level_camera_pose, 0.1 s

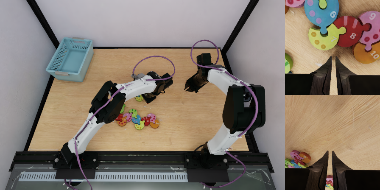R 252 773 490, -5 93 35, 61 31 -73, 6. L 24 830 450, -31 88 37, 77 0 64, 6. Camera 849, 0 86 50, 100 0 0
R563693373495593535561531427006 L506708363469588537577500564006

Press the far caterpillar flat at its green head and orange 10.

R563693373495593535561531427005 L505707363470588537577500563007
